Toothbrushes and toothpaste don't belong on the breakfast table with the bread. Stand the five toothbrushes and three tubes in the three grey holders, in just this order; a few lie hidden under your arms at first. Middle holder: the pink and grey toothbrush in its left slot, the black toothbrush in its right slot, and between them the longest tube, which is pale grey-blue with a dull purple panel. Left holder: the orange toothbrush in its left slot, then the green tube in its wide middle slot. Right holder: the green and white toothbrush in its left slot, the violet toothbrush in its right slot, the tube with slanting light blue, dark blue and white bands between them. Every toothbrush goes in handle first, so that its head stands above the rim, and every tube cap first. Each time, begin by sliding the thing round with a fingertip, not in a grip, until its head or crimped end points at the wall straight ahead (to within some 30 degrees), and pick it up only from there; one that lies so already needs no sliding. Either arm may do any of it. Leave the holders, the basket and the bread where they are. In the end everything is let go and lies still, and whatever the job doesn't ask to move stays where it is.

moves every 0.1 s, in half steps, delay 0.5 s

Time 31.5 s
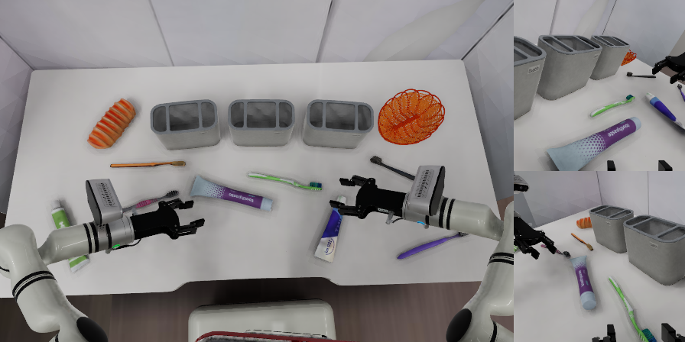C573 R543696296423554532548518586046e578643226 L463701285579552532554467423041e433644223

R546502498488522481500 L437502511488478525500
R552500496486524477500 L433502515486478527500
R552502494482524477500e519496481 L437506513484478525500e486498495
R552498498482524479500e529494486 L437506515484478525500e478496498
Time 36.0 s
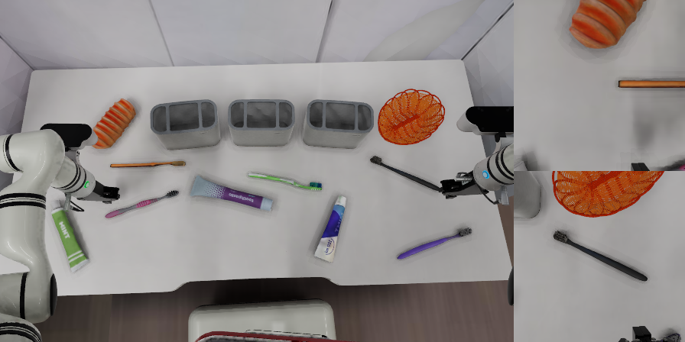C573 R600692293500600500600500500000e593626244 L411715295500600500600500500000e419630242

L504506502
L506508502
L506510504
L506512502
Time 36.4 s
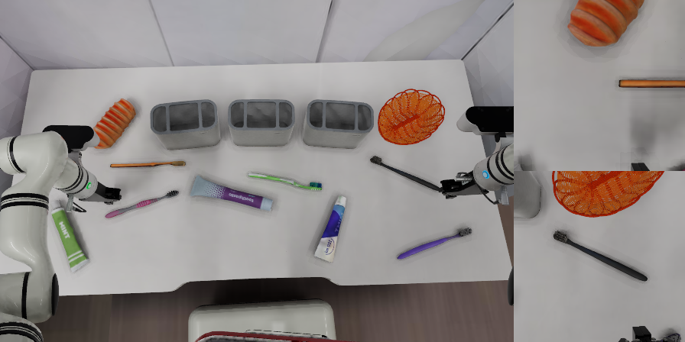C573 R600692293500600500600500500000e593626244 L411716295500600500600500500000e419630243

L506506504
L506508502
L504510502
L504508502
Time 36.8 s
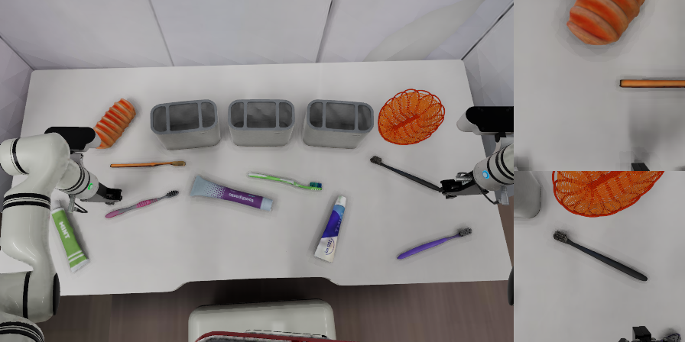C573 R600692293500600500600500500000e593626244 L411718295500600500600500500000e420630243

L504506502
L504506504
L506508502
L506506502
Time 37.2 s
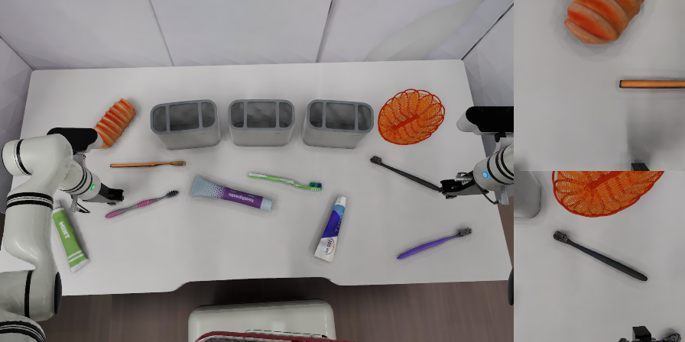C573 R600692293500600500600500500000e593626244 L411720295500600500600500500000e420630243

L504506502
L504508502
L500500500
hold
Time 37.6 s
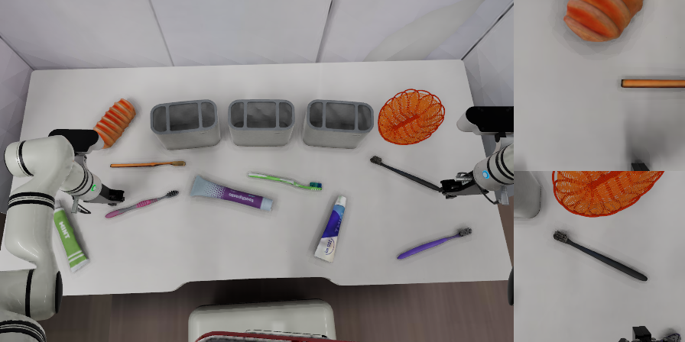C573 R600692293500600500600500500000e593626244 L411721295500600500600500500000e421630244

hold
hold
hold
L504500500
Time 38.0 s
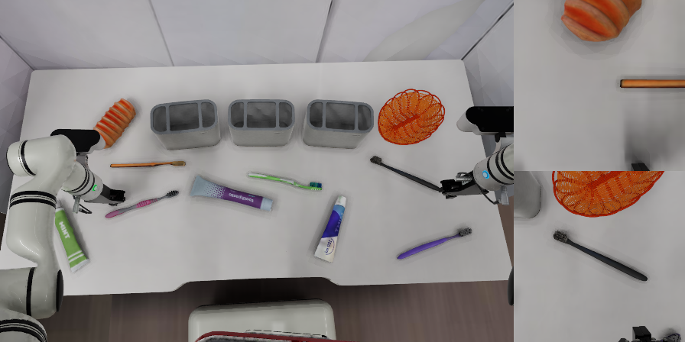C573 R600692293500600500600500500000e593626244 L411722295500600500600500500000e421630244

L506498500
L509500491
L511500483
L512502469
L513502463
L517504455
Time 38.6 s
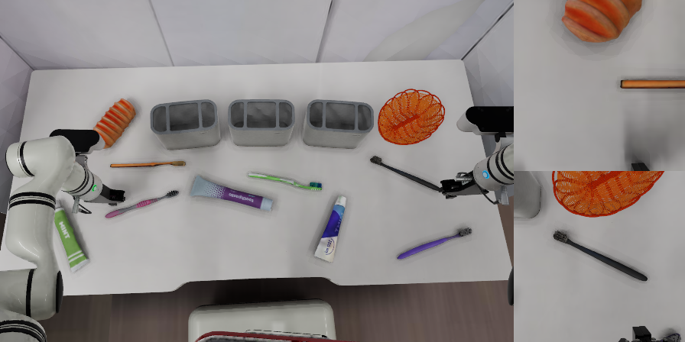C573 R600692293500600500600500500000e593626244 L412721295500600501600500500000e421630243

L520504450e495520456
L526504446e494520454
L530502444
L538502447
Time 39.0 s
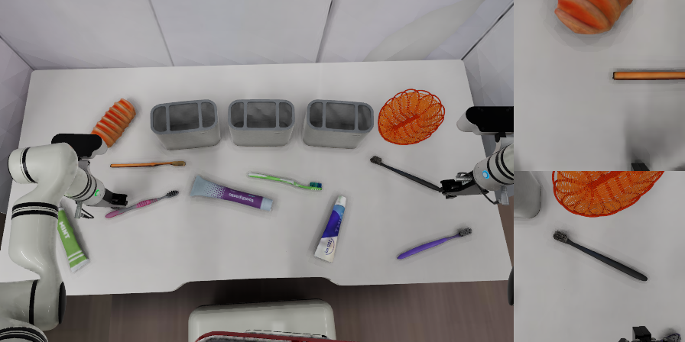C573 R600692293500600500600500500000e593626244 L414721291500600501600500499000e421634238

L542504449
L549504456e501510466
L551502460e496506472
L548498468
